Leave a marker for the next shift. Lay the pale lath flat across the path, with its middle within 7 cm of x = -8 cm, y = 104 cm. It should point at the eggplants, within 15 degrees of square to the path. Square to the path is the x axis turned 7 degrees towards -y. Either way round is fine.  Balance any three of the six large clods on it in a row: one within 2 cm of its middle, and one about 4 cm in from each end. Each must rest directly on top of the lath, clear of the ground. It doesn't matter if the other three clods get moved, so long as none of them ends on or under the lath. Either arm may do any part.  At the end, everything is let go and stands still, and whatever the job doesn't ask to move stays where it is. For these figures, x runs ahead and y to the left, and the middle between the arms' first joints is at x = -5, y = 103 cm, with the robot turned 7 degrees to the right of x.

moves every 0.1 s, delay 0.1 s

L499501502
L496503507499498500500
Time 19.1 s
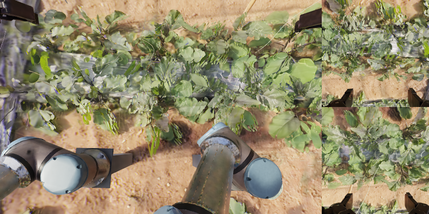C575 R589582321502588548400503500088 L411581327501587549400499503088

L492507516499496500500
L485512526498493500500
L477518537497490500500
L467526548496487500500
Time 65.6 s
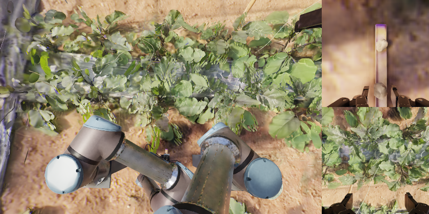C575 R589582321502588548400503500088 L506859220499600501600501497039

hold
hold
hold
hold
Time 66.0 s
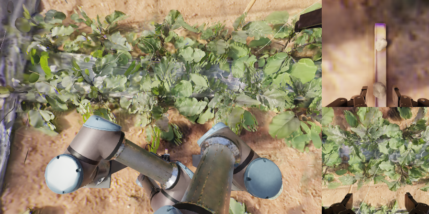C575 R589582321502588548400503500088 L506859220499600500600501497044

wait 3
L500493500
L500486500
L500468500
L502451499
L501438500
L501430500
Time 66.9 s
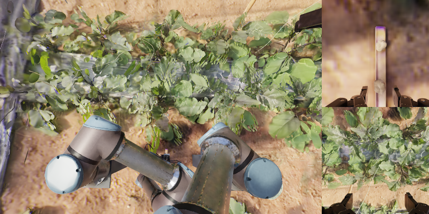C575 R589582321502588548400503500088 L506852220499600500600501497044

L501426500
L501424500
L501441500
L501459500
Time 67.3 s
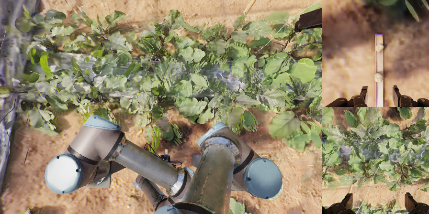C575 R589582321502588548400503500088 L506838220499600500600501497044

L501477500
L501488500
L501494500
L501497500
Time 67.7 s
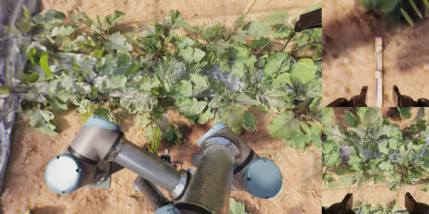C575 R589582321502588548400503500088 L506828220499600500600501497044

hold
hold
L500502500
L500502500
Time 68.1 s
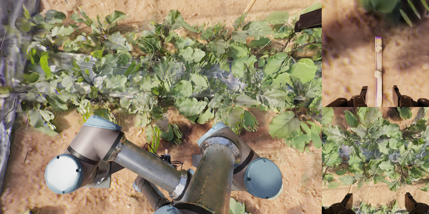C575 R589582321502588548400503500088 L506827220499600500600501497044

L500502500
L499502500
L498502501
L498501501
hold
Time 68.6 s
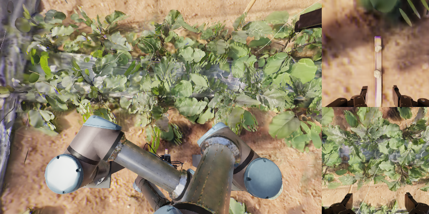C575 R589582321502588548400503500088 L506827220500600500600500497044

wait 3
L500500496
L499502486
L497504470
L494508450
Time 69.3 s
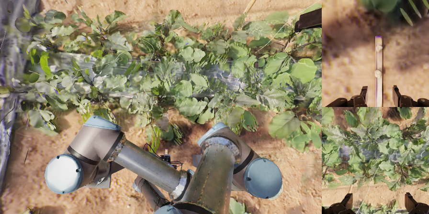C575 R589582321502588548400503500088 L506828219499600500600501497044

L488511431
L479514413
L468516399
L454518389
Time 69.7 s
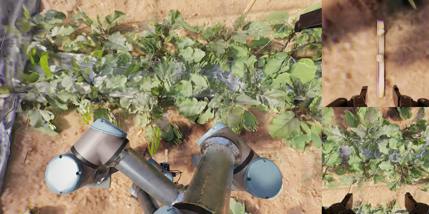C575 R589582321502588548400503500088 L503830204499600500600501497044

L439520383
L448515410
L437516411
L425516414
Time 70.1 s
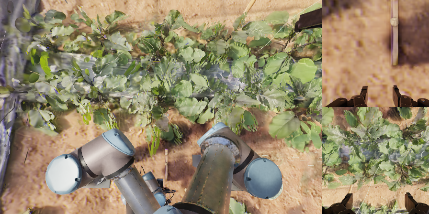C575 R589582321502588548400503500088 L492834179499600500600501497044

L410518412
L425514432
L416515437
L411515444
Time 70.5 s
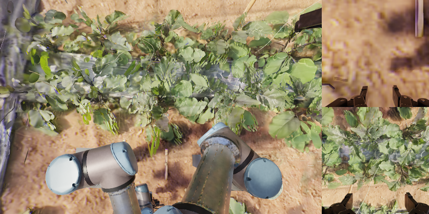C575 R589582321502588548400503500088 L474838159500600500600500497044

L403515449
L401515456
L407513465
L421511475
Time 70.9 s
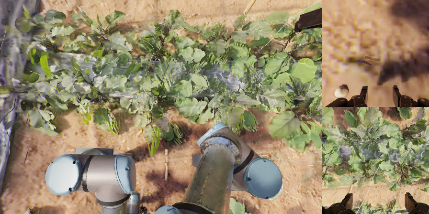C575 R589582321502588548400503500088 L452841146500600500600500497044

L441508483
L461505490
L477503494
L488502497
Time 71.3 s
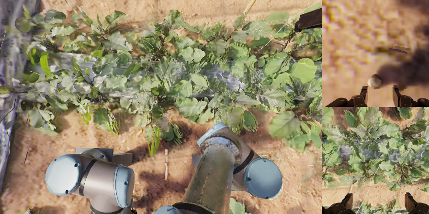C575 R589582321502588548400503500088 L436843142500600500600500497044

L494501498
L497501499
hold
hold
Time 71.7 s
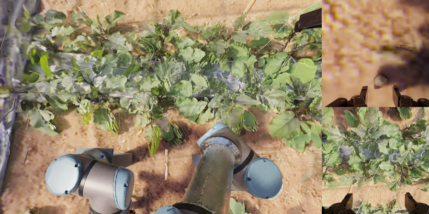C575 R589582321502588548400503500088 L434844141500600500600500497044

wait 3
L501503504
L502506509
L502509510
L502510511
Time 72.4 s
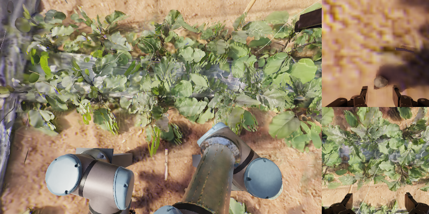C575 R589582321502588548400503500088 L434845142500600500600500497044

L501511508
L500511505
L500509503
L500508501
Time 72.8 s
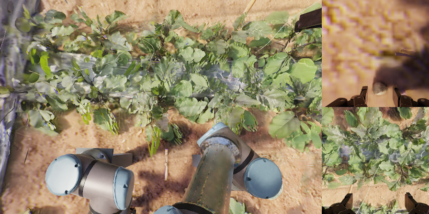C575 R589582321502588548400503500088 L435847144500600500600500497044

L500506500
L500505500
L500503500500500500460
L500502500500500500460
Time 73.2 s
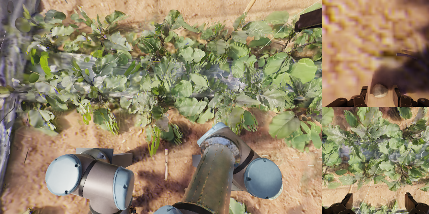C575 R589582321502588548400503500088 L435849144500600500600500497044

L500501500500500500460
hold
L500500500500500500466
L500500500500500499476
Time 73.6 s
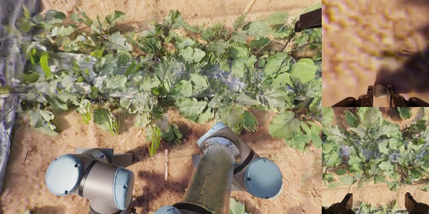C575 R589582321502588548400503500088 L435849144499600500600501497025

L500500500500500499476
L500500500500500499476
hold
hold
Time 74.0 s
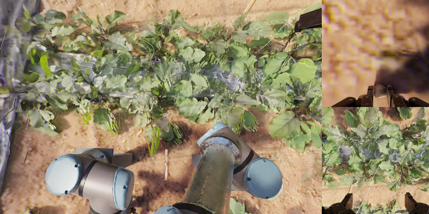C575 R589582321502588548400503500088 L435849144500600500600500497024

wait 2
L500493500
L500486500
L500474500
L500465498
L500458498
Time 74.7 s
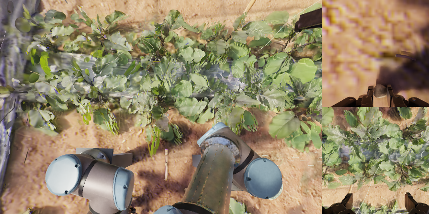C575 R589582321502588548400503500088 L435848145500600500600500497024

L500454498
L500464498
L500474498
L500485498
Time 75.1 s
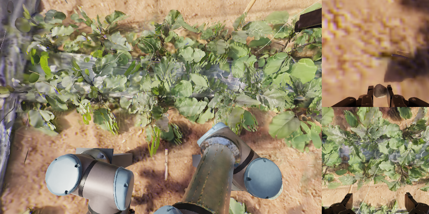C575 R589582321502588548400503500088 L435837145500600500600500497024

L500492498
L500495498
L500497498
L500498498
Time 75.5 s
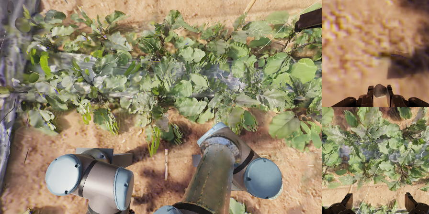C575 R589582321502588548400503500088 L435835145500600500600500497024

hold
hold
hold
hold
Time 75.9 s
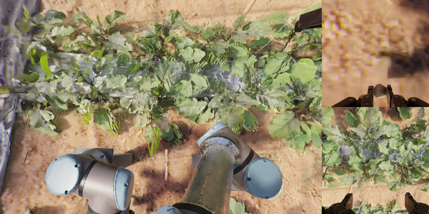C575 R589582321502588548400503500088 L435834144500600500600500497024

hold
L504501501
L515504503
L533508506
L555512512
L576517521
L594521532
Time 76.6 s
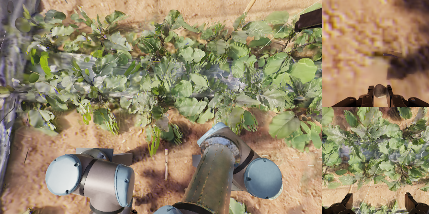C575 R589582321502588548400503500088 L441835145500600499600500497023

L607524545
L614526560
L588521551
L587521562
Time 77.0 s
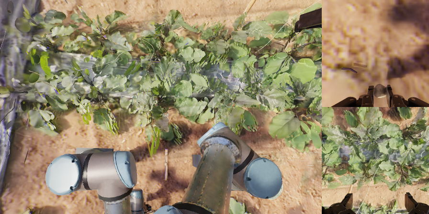C575 R589582321502588548400503500088 L463840152500600499600500497023

L584522573
L585524586
L581524595
L571523598
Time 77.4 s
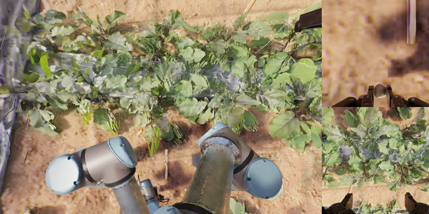C575 R589582321502588548400503500088 L487846169500600499600500497023

L557521593
L543518581
L529514562
L517509541
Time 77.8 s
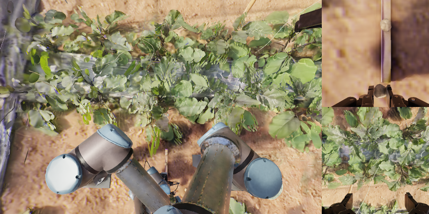C575 R589582321502588548400503500088 L503850191500600499600500497023

L508506525
L503503513
L500502507
L499501504
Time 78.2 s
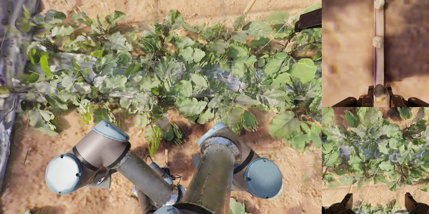C575 R589582321502588548400503500088 L506852198500600499600500497023

L499501503
L499501502
hold
hold
